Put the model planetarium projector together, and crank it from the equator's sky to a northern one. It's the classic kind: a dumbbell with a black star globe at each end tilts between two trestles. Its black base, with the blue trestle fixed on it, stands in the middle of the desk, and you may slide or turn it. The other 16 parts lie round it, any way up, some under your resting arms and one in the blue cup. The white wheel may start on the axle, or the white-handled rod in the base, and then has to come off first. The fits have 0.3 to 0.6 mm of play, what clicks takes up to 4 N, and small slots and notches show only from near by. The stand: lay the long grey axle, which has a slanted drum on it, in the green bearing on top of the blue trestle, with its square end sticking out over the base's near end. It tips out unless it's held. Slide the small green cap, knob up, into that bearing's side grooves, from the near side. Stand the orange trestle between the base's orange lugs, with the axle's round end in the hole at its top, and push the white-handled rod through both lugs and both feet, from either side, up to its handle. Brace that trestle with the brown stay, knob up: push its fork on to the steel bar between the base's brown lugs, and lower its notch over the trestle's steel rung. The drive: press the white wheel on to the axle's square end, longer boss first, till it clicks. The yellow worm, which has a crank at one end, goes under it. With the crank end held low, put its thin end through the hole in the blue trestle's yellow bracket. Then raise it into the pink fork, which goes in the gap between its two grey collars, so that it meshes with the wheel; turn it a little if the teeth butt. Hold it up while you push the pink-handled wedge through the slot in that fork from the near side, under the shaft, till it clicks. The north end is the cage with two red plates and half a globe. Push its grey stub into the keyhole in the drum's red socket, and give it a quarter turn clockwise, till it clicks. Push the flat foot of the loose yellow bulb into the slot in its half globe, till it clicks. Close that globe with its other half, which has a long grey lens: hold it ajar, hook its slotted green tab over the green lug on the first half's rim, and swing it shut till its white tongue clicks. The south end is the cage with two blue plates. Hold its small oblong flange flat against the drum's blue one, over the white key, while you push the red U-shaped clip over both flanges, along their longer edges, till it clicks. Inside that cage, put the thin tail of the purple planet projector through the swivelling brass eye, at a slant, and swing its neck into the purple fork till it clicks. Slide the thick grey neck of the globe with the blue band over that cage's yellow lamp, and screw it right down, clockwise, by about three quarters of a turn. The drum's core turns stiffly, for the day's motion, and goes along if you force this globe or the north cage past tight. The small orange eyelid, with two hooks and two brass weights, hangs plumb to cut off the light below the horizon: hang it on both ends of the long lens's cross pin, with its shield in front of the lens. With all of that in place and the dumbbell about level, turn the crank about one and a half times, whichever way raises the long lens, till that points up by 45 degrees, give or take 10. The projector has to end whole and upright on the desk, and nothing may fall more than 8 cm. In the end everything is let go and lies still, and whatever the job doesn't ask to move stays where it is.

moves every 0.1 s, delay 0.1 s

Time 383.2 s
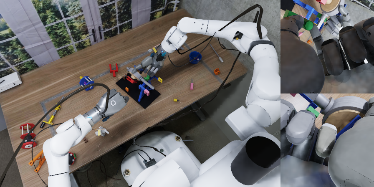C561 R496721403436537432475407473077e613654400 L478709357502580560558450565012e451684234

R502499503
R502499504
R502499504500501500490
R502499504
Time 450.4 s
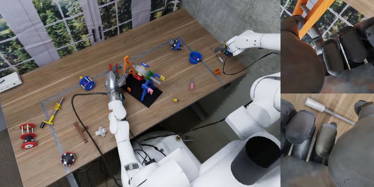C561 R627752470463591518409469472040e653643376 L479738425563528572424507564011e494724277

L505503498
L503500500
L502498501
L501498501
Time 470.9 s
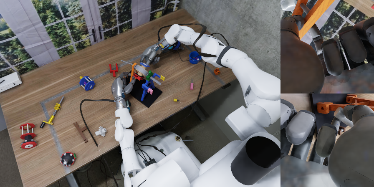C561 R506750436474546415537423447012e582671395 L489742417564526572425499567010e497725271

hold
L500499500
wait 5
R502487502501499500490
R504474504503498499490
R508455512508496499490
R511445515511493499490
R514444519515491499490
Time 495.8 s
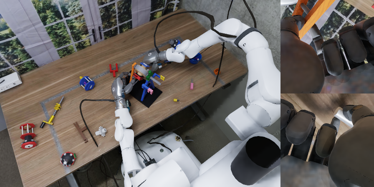C561 R511768444495600501568504427011e595647401 L488742417564526572425499567010e497725271

R503501504
R503501504
R503500504
R503500504
R503500504
R503500504
R503500504
R502500503
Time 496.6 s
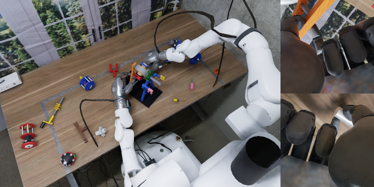C561 R511768444495600501568504427011e595647401 L488742417564526572425499567010e497725271

R500500501
R499500500
R499500499
R500500500
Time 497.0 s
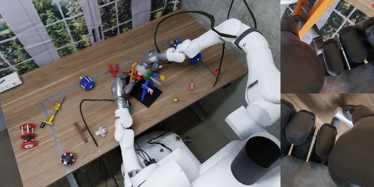C561 R512768444495600501568504427011e596647401 L488742417564526572425499567010e497725271

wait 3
R499500499
R498500497
R498500497
R498500496
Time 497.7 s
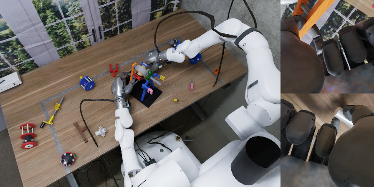C561 R512768444496600502568504427011e596647401 L488742417564526572425499567010e497725271

R497500496
R496500495
R496500495
R496500494
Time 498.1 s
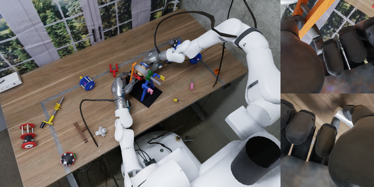C561 R512768444496600502567504426011e596647401 L488742417564526572425499567010e497725271

R495500493
R495500493
R500500500500500500491
hold
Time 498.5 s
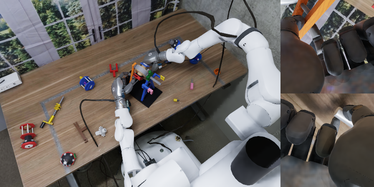C561 R512768444496600502567504426011e595647401 L488742417564526572425499567010e497725271

hold
hold
L500499500
R500499499 L500498500
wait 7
R498500498
R497500497
R497500497
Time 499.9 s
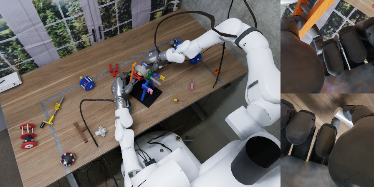C561 R512768444496600503567504426011e596646401 L489742417564526572425499567010e497725270

R497500497
R497500498
R497500498
R498500499
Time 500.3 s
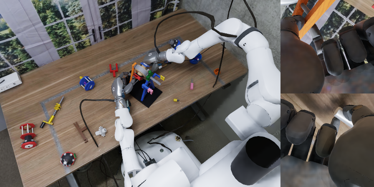C561 R512768444496600502567504426011e595646401 L489742417564526572425499567010e497725270

hold
hold
hold
hold
R499500499
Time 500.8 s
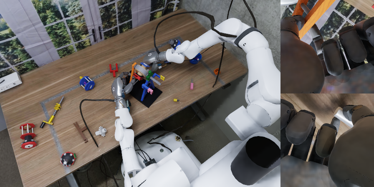C561 R511768443496600502567504426011e595646401 L489742417564526572425499567010e497725270

R498500498
R499500498
hold
hold
hold
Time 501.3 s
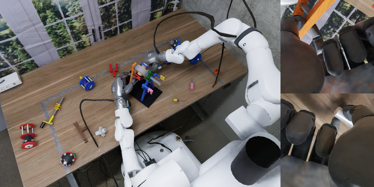C561 R511768443496600502567504426011e595646401 L489742417564526572425499567010e497725270

hold
R499500499
R498500498
R499500498
R499500498
hold
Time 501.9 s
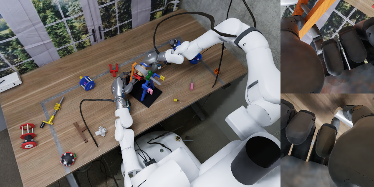C561 R510768442496600502567504426011e595646401 L489742417564526572425499567010e497725270

hold
R498500498
R497500497
R498500497
R498500497
R498500498
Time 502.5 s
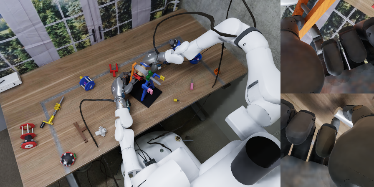C561 R510768442496600503567504426011e595646401 L488742417564526572425499567010e497725270

R498500498
R498500498
R498500498
R498500498
R498500498
R498500497
R497499496
R497499496
R497500496
R498500496
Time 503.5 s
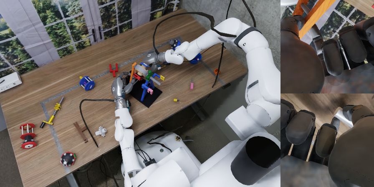C561 R510768442497600503567504426011e595646401 L488742417564526572425499567010e497725270

R498499497
R498500497
R498500497
R498500497
R498500497
R498500497
R498500497
R498500497
R497500496
R497500495
R497499496
R497500496
R497500496
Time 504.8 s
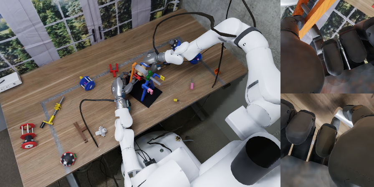C561 R510768442496600503567505426011e594646401 L488742417564526572425499567010e497725270

R498500496
R498500497
R498500497
R498500497
R498500497
R497499495
R497499494
R497499495
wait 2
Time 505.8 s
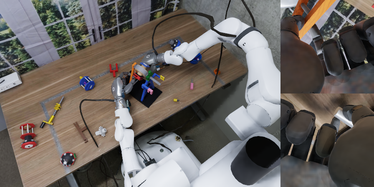C561 R508767440496600502567505426011e594645401 L488742417564526572425499567010e497725270

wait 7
R499500499
R497500496
R497500497
R497501497
R497501497
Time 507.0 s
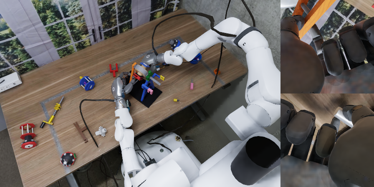C561 R508767440496600503567504426011e594645401 L488742417564526572425499567010e497725270

R497500497
R497500497
R497500497
R497500497
R497500497
R498500497
R497500496
R496500494
R496500495
R496500495
R496500495
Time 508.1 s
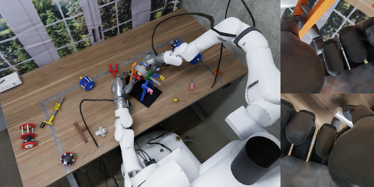C561 R508767440497600503567505426011e594645401 L488742417564526572425499567010e497725270

R496500495
R496500495
R496500495
R496500495
R496500495
R498499497 L500500500500500500519
R500499498 L500500500500500500519
R499499498 L500500500500500500512
L500502500
L500503500
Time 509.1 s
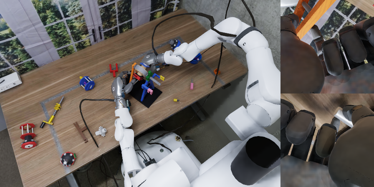C561 R508767439496600503567504426011e594645401 L489741417564526572425499567024e497725270

L500502500
L499502499
L499502499
L499502500
L499502500
L499502499
hold
hold
L499502499
L499502499
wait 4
R500500500501498499492
R500501501502497499492
R501501502
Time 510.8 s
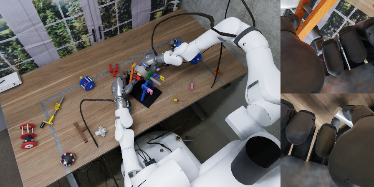C561 R508767439496600503569505427010e594645401 L489741417564526572426499567024e497725270

R503501503
R504501503
R503501503
R503501504
R503501504
R503501504
R503501503
R502502502
R501501501500500499492
R500502500
R499502499500499500492
R499501499
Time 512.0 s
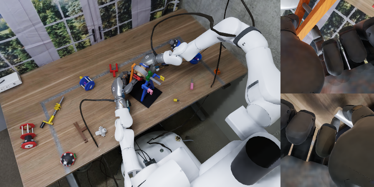C561 R507767438496600503570505429010e593645401 L489741417564526572425499567024e497725270

hold
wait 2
R499501499
R499501498
R498501497500501499492
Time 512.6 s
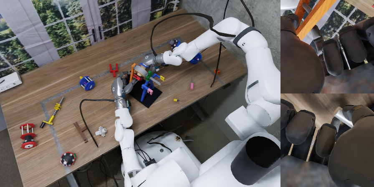C561 R507767438496600503570505429010e593645401 L489741417564526572425499567024e497725270

R498501497
R498501497
hold
hold
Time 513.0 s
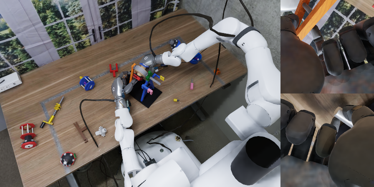C561 R506767437497600503570505429010e592645400 L489741417564526572425499567024e497725270

hold
R501501501
hold
hold
hold
R501500500
R500500498
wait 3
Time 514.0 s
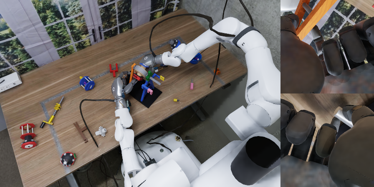C561 R506767436497600503570505428010e592645400 L489741417564526572425499567024e497725270

hold
R499499497501498500492
R498499496501497499492
R498500496
R498500497
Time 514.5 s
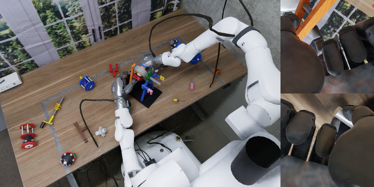C561 R505767436498600504571505429010e592644400 L489741417564526572425499567024e497725270

R499500498
R499500498
R499500498
R499500498
R499500498
R499500498
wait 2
R499500499500499500521
R500500499500499500521
R500500499500500500514
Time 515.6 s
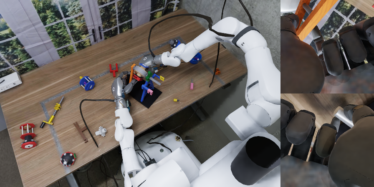C561 R505767435498600504572504431019e591644400 L489741417564526572425499567024e497725270

R502500504
R502499506
R502499506
R502499506
R502499506
R502499506
R502499506
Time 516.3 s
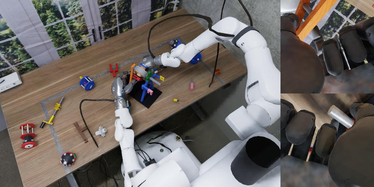C561 R505767434498600503572504431027e591644400 L489741417564526572425499567024e497725270

R501499505
R501499504
R501499503
R501499503
R501500503
R501500503
R501500503
R501500503
R501500502
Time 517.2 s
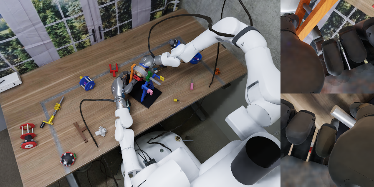C561 R505767435498600504572505431027e591644400 L489741417564526572425499567024e497725270

hold
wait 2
R501496502 L496499495
R500491503 L493499490
R499482504499500501500 L486499480499501501500
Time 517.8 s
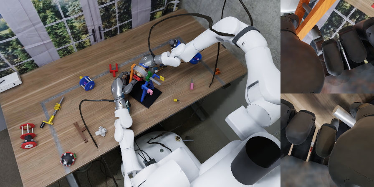C561 R505766436498600504572505430027e592643400 L488742416564526572425499567024e497725269

R498477504499499502500 L483498474
R498480502498498505500 L479498470497501505500
R498485498497498507500 L480500469494502509500
R500489498496498508500 L479500470494503509500
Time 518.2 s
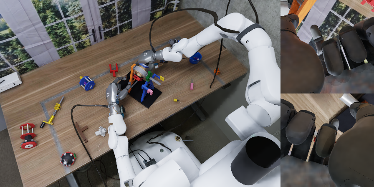C561 R504758436491600501572507431027e596640401 L480742404564534569427498568024e492724259

R500492498496498508500 L479500469494503510500
R501496497496498508500 L479502469494503511500
R500497495496497508500 L480502470494503510500
R499497495496498508500 L480503470493503510505
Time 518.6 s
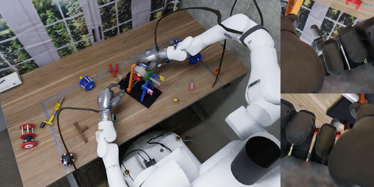C561 R504755435479598495573512433027e600643401 L471743392561549562431494572024e486721248

R499497496497498508500 L480503470493503511505
R500498495497498508500 L480503471494503510500
R500498495496498508500 L481504470494504510500
R500498495496497508500 L481505469493504510500e481481477
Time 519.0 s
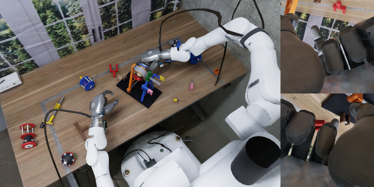C561 R503753433469595490573517434027e602647401 L464744382556561556435492575028e480716240

R499498496496497507500 L480504470493503510500
R500498497496498507500 L481505471493503511506
R500498497497499507500 L481506470494504511506
R500499496497499506500 L481506470494504510500
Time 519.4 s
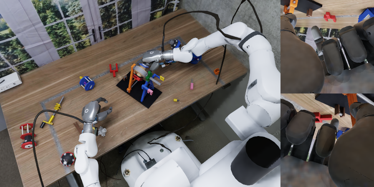C561 R503752431459590484573522436027e603653401 L456746371549573547440490579032e474709232

R500499496498498505500 L480508469493503510500
R500499498498498504500 L480509469492503510500
R499499498498499503500 L481508470493503510500
R499500498 L481508470493503511500
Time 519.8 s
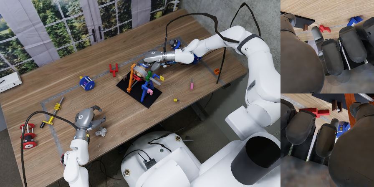C561 R503751431453586481573525436027e603657400 L448750359540584538445489583033e470702226

R499500498 L480509469493503510500
R499500498 L480508470493504510500
R499500498 L480510470493504510500
R499500498 L480510470493503510500
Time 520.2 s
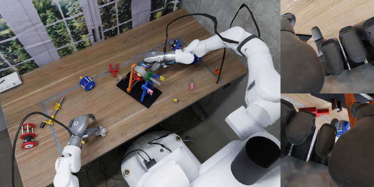C561 R503751431453586480572525436027e603658400 L441753347528592528451489586033e467695221

R499500498 L480510470494503510500
R499500498 L488505481496502506500
R499500498 L490505484496501504500
L490506484496502505500
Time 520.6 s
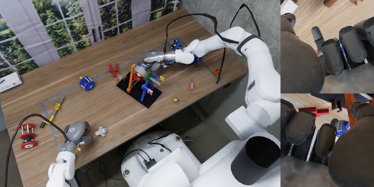C561 R503751430453586480572525436027e603658400 L434756338518596520455490589033e465691218

L490506483496502506500
L492504486497501504500
L494503489498501503500
L495503492499501503500
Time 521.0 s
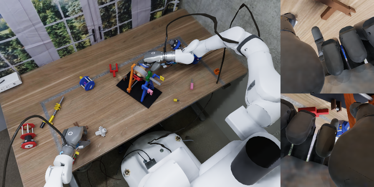C561 R503751430453586480573525436027e603658400 L430758332512598515458491590033e465688216

L496503493499501502500
L496503494498501502500
L496503494
L496503494499501502500
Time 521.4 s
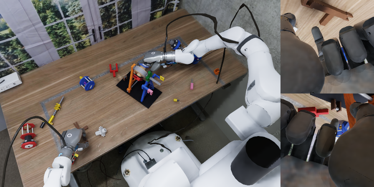C561 R503751430453586480573525436027e603658400 L428760329509599513459492591033e465687216

L497503493499501502500
L498502496
hold
hold
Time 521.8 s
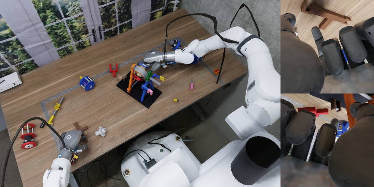C561 R503751430453586480573525436027e603658400 L427760328507599512460492591033e465687215

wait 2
L499501511498497501500
L498503521497495502500
L499502532496493502500
L499504537495492502500
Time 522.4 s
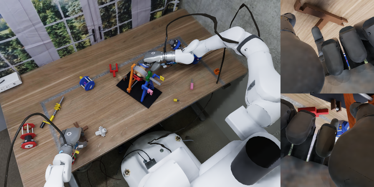C561 R503751430453586480573525436027e603658400 L425762332504600508455494589033e464689218

L501502534497494501500
L501503532498494501500
L499505530497493502500
L502502523498496501500
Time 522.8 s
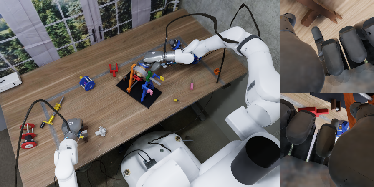C561 R503751430453586480573525436027e603658400 L423764344501600503445498584033e462693224

L503505517499498500500
L499510513499498500500
L501509508
L501508503
